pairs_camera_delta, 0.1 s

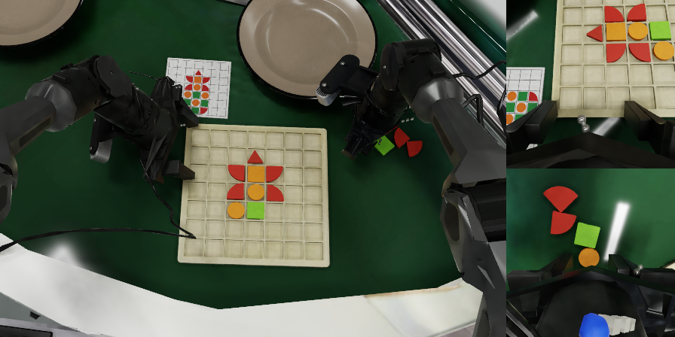R 180 -56 947, -5 36 93, -60 73 -31, 44. L -100 -32 914, 44 31 84, -3 94 -33, 76. Camera 865, 5 -36 -93

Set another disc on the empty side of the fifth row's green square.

R: position x=+0 y=+7 z=+7 rotation rx=-1.7 ry=+0.1 rz=-0.1 grip=-33 | L: position x=-1 y=+17 z=+8 rotation rx=-2.8 ry=-0.7 rz=+0.6 grip=+1
